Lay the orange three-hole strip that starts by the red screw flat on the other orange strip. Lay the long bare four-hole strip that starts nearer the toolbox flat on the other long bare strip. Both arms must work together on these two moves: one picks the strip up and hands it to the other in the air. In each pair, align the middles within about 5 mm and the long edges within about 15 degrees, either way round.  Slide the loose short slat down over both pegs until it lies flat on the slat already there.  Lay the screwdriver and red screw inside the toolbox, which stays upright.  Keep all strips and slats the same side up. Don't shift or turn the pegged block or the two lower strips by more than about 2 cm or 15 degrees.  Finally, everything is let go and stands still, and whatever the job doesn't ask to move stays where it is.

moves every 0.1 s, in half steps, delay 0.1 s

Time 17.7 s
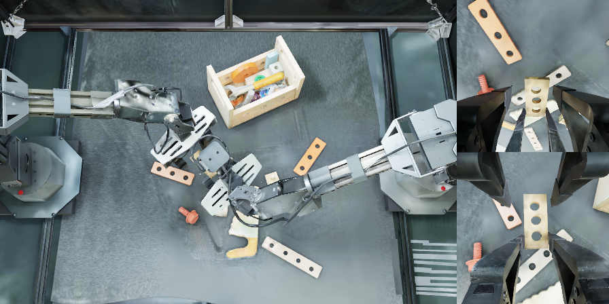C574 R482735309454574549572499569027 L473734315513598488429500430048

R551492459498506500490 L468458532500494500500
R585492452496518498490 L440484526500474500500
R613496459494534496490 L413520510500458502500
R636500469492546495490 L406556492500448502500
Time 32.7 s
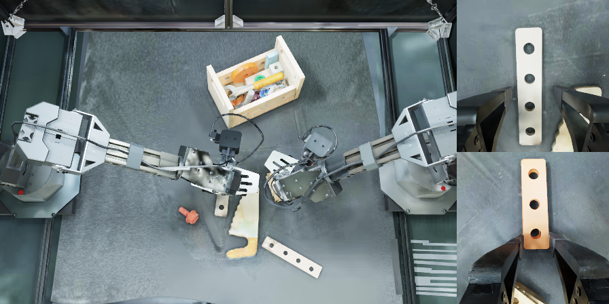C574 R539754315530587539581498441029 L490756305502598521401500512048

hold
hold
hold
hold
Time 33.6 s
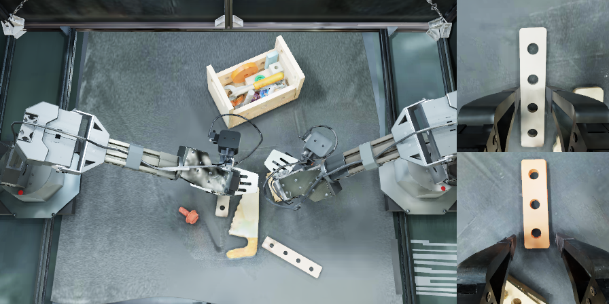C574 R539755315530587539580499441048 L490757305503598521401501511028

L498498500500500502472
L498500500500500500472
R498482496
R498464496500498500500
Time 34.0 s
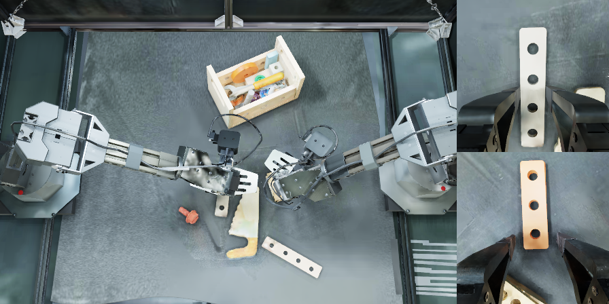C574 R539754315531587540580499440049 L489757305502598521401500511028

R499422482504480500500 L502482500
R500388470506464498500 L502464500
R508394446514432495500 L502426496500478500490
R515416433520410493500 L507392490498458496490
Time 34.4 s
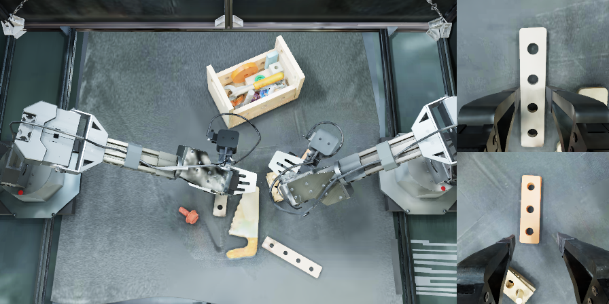C574 R540742312527585546587499451049 L488755305500598521400498509028

R489440421526394496500 L509394483500424494490
R459452419530390498500 L507410478500400494490
R417460426528398504500 L506436476500404496490
R389464428526408508500 L505452478500416498490
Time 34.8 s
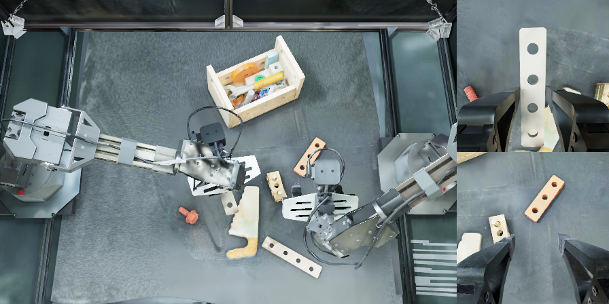C574 R537731299493575565599499511049 L488740303491598519408499461028

R366472435521418509500 L505472484500440498490
R358478436519424511500 L505486488500460500490
R367494455513438511500 L506492494500482500490
R380510470509450511500 L506496496498492498490
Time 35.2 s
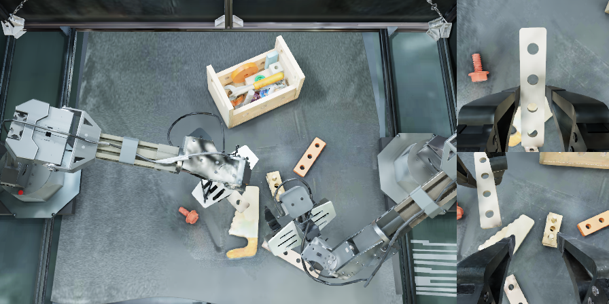C574 R516727289458566563583499556049 L488734300485598515427500431028

R412524500505470508500 L506500498
R437534520504486504500 L506500500
R461528519502494502500 L506500500
R475522514 L504500500
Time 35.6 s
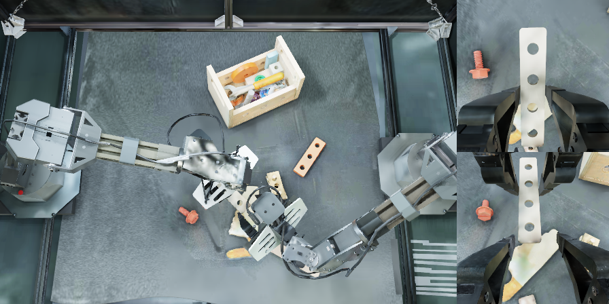C574 R502731289446562557572499569049 L488734300485598514428499430028

R484508503 L506500500
R490502499
R492498499
R494498498
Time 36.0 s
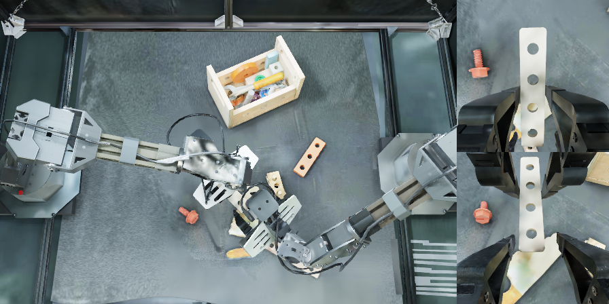C574 R500734290446562557572499570049 L488734300486598514429500430028

R494498500
R494496498
R496498500
hold
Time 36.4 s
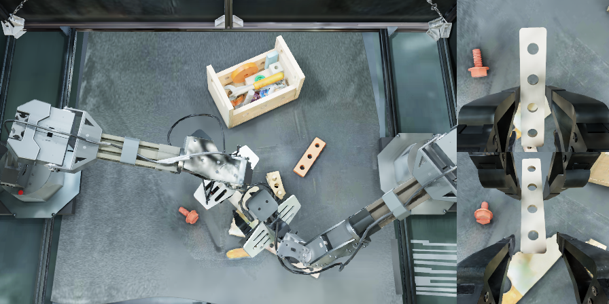C574 R500733290445562556571499570049 L488734300486598514429500430028

hold
hold
hold
R500500500500500500460
R500500500500500500460
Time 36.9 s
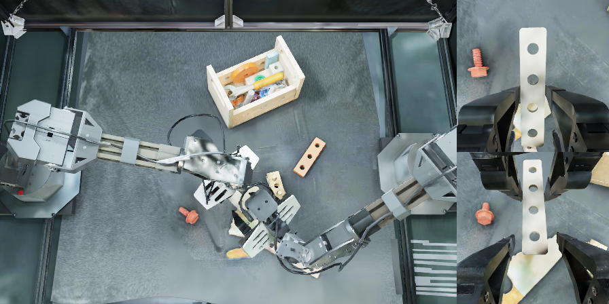C574 R499733290445562556571499570043 L488734300486598514429500430028

R500500500500500500464
R502500500500500500472
R500500500500500500472
R500500500500500500472
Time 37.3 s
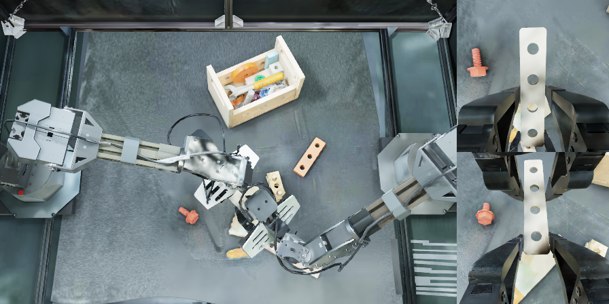C574 R499733290445562556571500570029 L489734300486598514429500429028

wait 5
L498500500500502502526
L498500500500502502526
L498498500500500500522
L502498500500500500505
R507500492 L498492504
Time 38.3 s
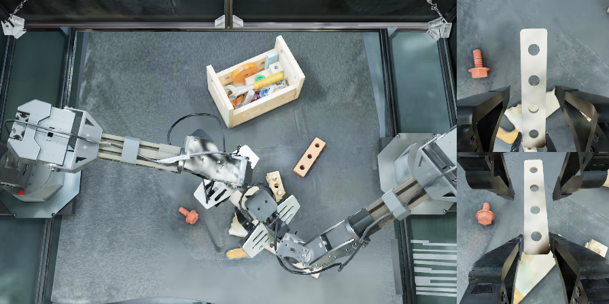C574 R499733290445562556571500570029 L488734300485598514429499430053

R513500487 L493486508
R534502468 L481466517
R551502451500496500490 L468450526500498498500
R577508429500488500490 L450464499495490490500
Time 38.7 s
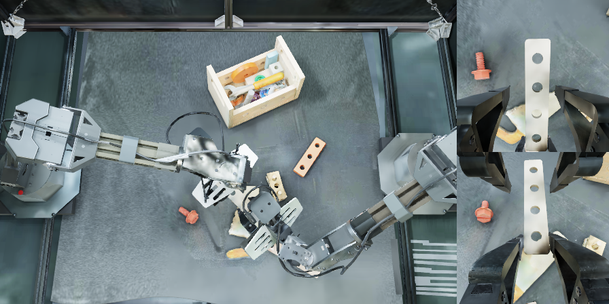C574 R502734288445561557572499570029 L487732301484598514428499430053

R594508420500482500490 L436490464489484483500
R610510409500478500490 L433526427485482481500
R620512408502476500490 L436546408483482479500
R624522408502474502490 L446558414485486483500
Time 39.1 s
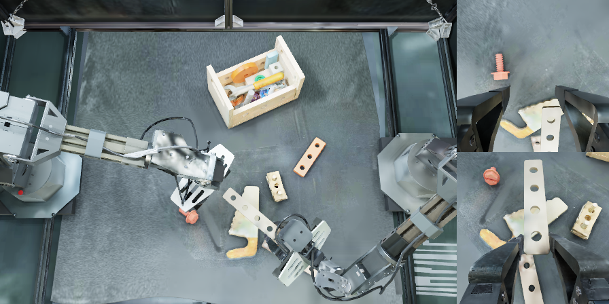C574 R518736273440561551564499577029 L477732295492599507436500423053

R624530410502474502490 L456562433489488485500
R603546429502478500490 L472552462493492491500
R584562445502482498490 L483540483496496496500
R550558475504490498490 L490522495
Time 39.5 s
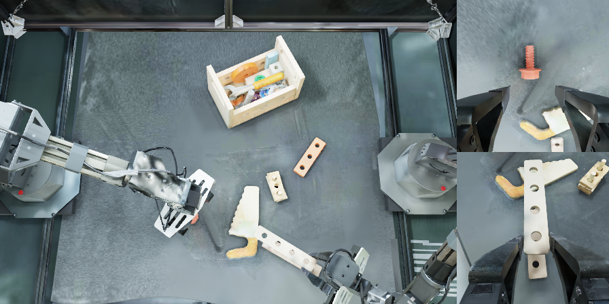C574 R537742257432561541552501585029 L471742284500600500440500420053

R528550494504496498490 L492512497
R514530503 L492508499
R508514507 L492508499
R506506506 L492506499
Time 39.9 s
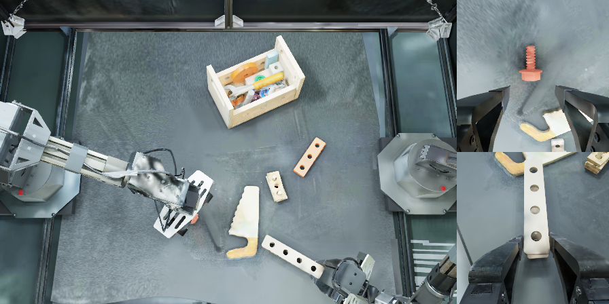C574 R541749254431561540550500586029 L471743284501600500440500420053

R508506505 L492506499
R508506505 L494506500
R506504504 L496502498
R506502502
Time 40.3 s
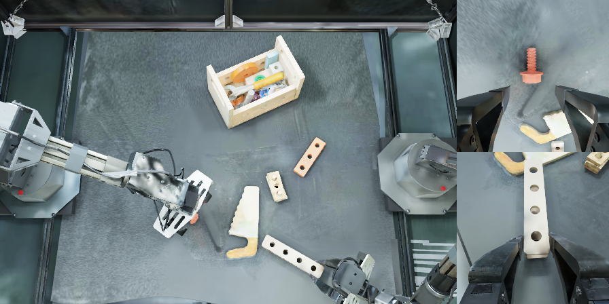C574 R541749254431561540550500586029 L470744284500600500441500419053

R504502502
R502502502
hold
hold
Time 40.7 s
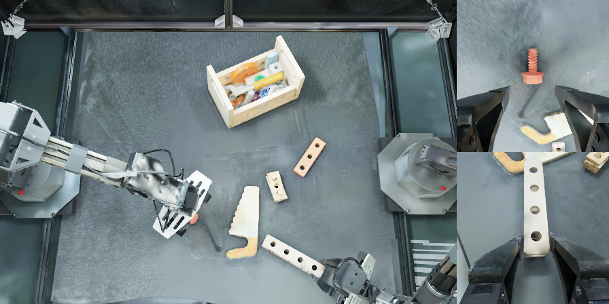C574 R541749254431561540550499587029 L470744284500600500441500419053

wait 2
R500506500 L500506502
R500510498 L500514502
R498516498 L500530500
R498524498 L500546500
R498520498 L500548502
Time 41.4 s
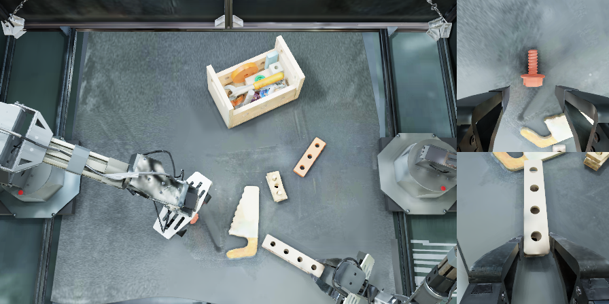C574 R541752255431560540550499587029 L470747284500600500441500419053

R498514498 L498546500
R498506496 L498532502
L498522500
L500512502
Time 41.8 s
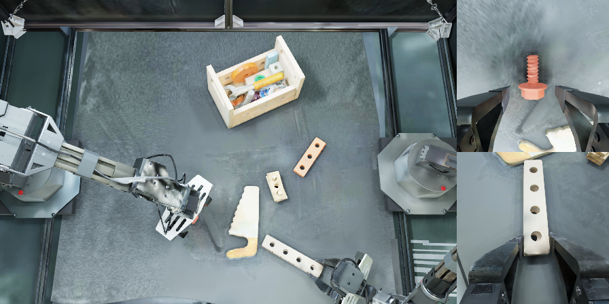C574 R541754255431560541550499587029 L470753284500600500441500419053

R498498496 L498508500
R498498496 L498506500
R498498496 L498506502
R498498496 L500504502
hold
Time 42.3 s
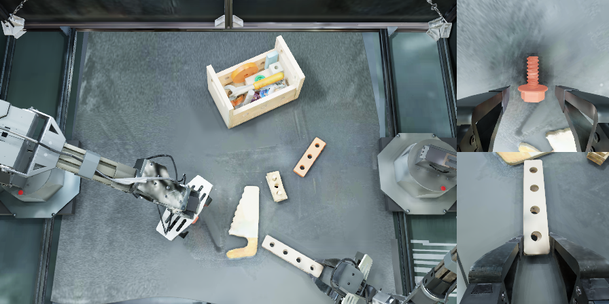C574 R541754254431560540550499587029 L470754284500600500441500419053

hold
hold
hold
hold
R500498500502500500514 L500500500500500500460
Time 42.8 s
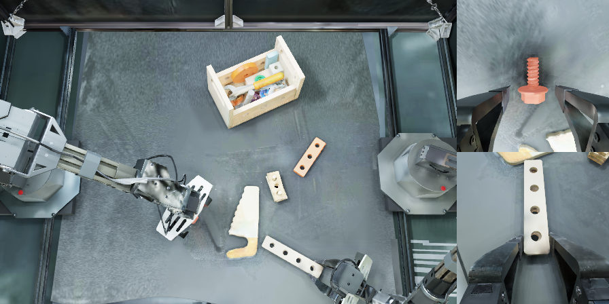C574 R541754254431561540550499587029 L470755284500600500441500419053

R500498500502500500512 L500498500500500500460
R500500500500500500510 L500498500500500500460
R500500500 L500498500500500500469
L500498500500500500469
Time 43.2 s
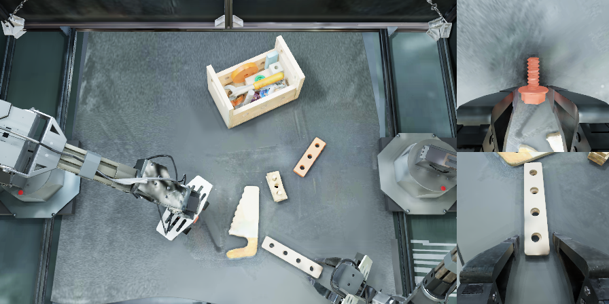C574 R541754254431560540550499587039 L470755284500600500441500419032

R500500502 L500500500500500500469
R502488500
R504476500
R510444501 L502480502
R514418501 L502462504500504500490
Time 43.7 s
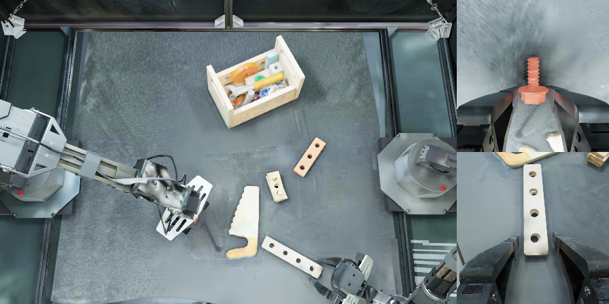C574 R541752254431560541550499587039 L469755284499600500441500419032

R519416511500500500500 L511416521500528500490
R521426521 L522380538502548498490
R516450525 L532376566504574500490
R512470523 L538388585506592500490
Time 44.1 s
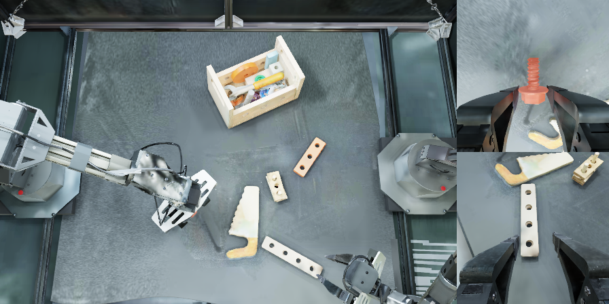C574 R544739256431560540550499587039 L470742287497600501424499435032

R509486517 L540412597508602501490
R505494510 L541426601508606499490
R504498506 L541440601508608495490
R504498504 L541450601508608495490
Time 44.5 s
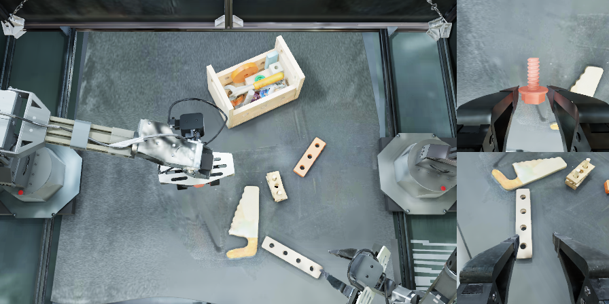C574 R545736258432561541551499586039 L476729303498600507400498496032

R504498504 L543458601511610493490
L545464603511610491490
L543472601509608489490
L543476601507606486490
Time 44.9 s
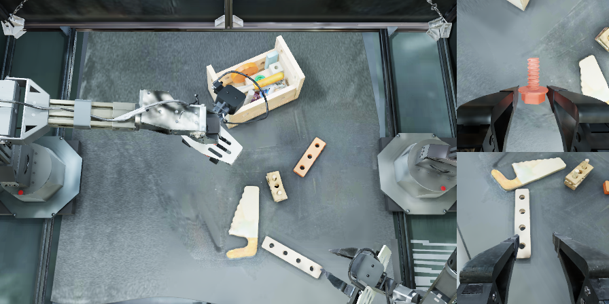C574 R545736258431560541550499587039 L482723319507599509423499564032

L546478597505604486490
L544480595503602486490
L544482593501604486490
L544484595499602484490
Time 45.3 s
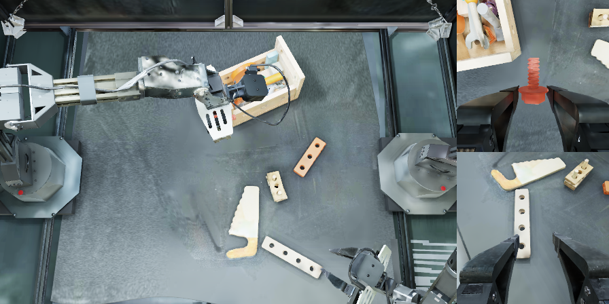C574 R545736258431560541550499587039 L488721336517598503483500598032

L544484595497602484490
L540488595495602486490
L540492593495604486490
L538500591493604487490
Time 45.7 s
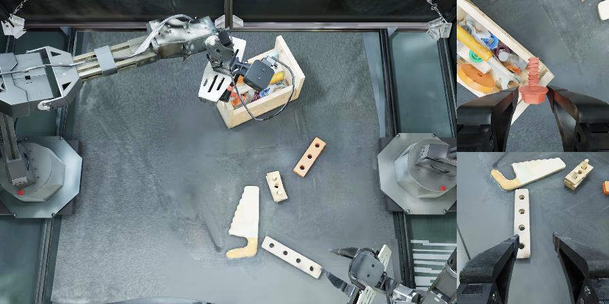C574 R545736258431560541550499587039 L494721352520597487550501587032

L535512579493590489490
L530524568493576491490
L521546542494546494490
L513564521496522494490
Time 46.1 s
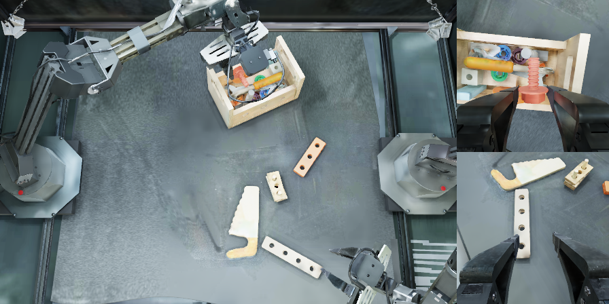C574 R545736258431560541550499587039 L499727365513596474587502549032

L510560507500508494490
L508552503500502494490
L506536500
L504524500
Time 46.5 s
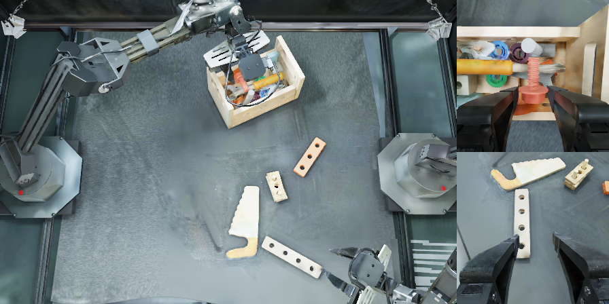C574 R545736258431560541550499587039 L500738367512595472590501543032

L504506500
L504498500
L504492502
L504492502
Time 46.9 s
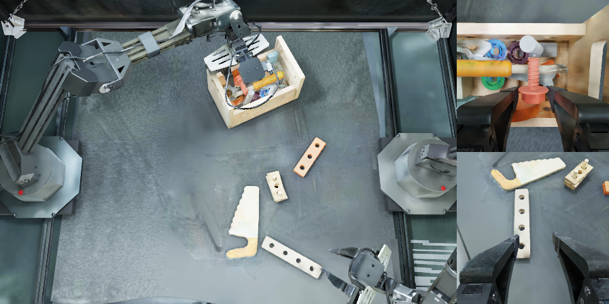C574 R545736258431560541550499587039 L500741367512595472590501543032

L504492502
L504492502
L504492502
L502492502
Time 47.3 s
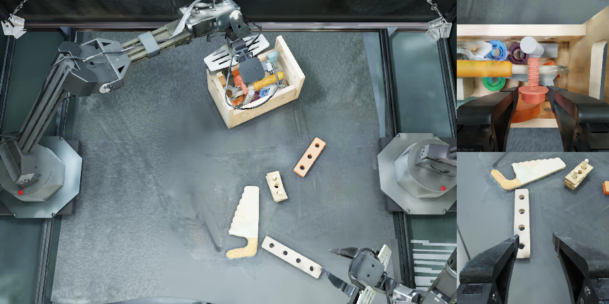C574 R545736258431560541550499587039 L500741367513595472590500543032

L500494504
L500494502
L502494500
L502494500
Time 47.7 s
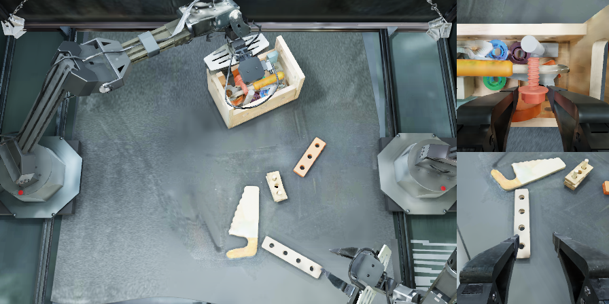C574 R545736258431560541550499587039 L500741367513595472590500543032

L502494498
L502494498
L502494498
L500496500
hold
L500496500
L502496498
L502496498
hold
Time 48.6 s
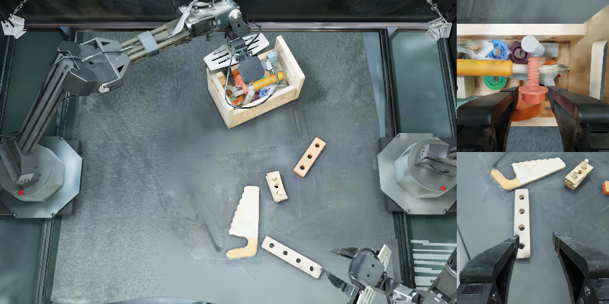C574 R545736258431560541550499587039 L500740367514595472590500543032

hold
L500498500500500500514
L500498500500500500511
L500500500500500500508
hold
L500486502
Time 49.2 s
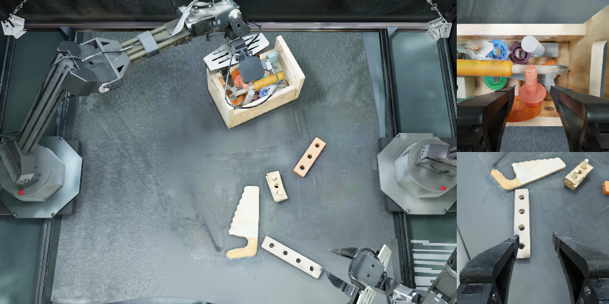C574 R545736258431560541550499587039 L500740367514595472590500543041

L498470506
L497434510
L495404516
L474398502
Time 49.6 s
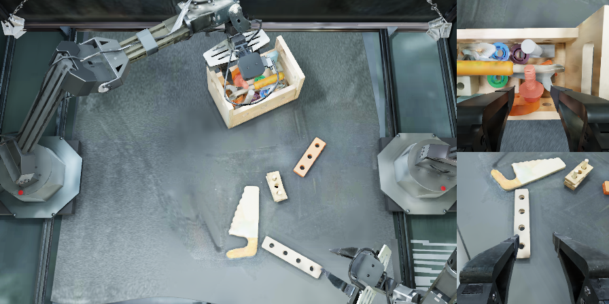C574 R545736258431560541550499587039 L500734367513595472591500542041

L455406491
L449438481
L450470473500500502500
L461496477
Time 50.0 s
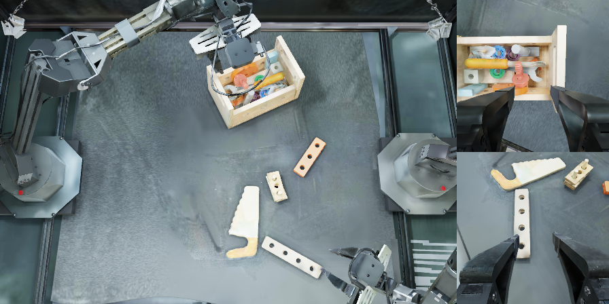C574 R545736258431560541550499587039 L493718365514595472591499542041

L473504484
L486510493
L494510498
L496510500
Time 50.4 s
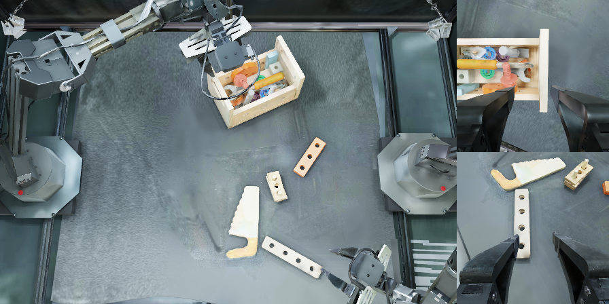C574 R545736258431560541550499587039 L489717362514595472590499543041

L496510502
L498510502
L500510500
L498508500
L498508500
L498508502
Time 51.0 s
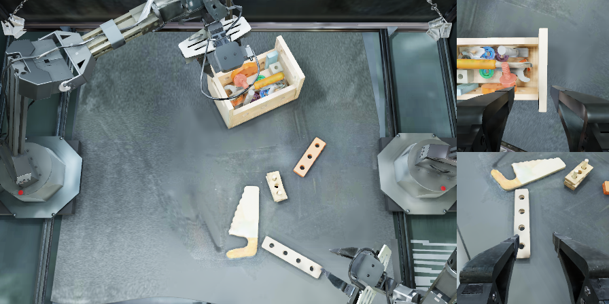C574 R545736258431560541550499587039 L489717362514595473590499543041

L500506502
L502506500
L502504500
L500504500
L500504500
L500504500
L500504502
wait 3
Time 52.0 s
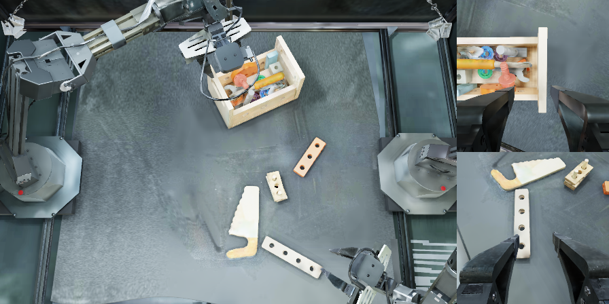C574 R545736258431560541550499587039 L489718362513595472591500542041

hold
hold
hold
hold
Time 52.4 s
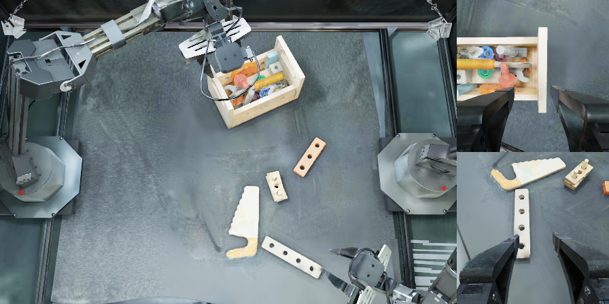C574 R545736258431560541550499587039 L489718362513595472591500542041

hold
hold
hold
hold
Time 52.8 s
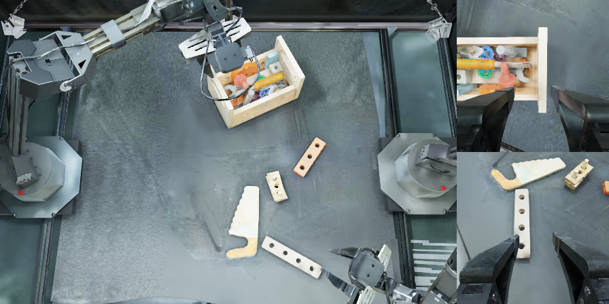C574 R545736258431560541550499587039 L489718362513595472591500542041

hold
hold
hold
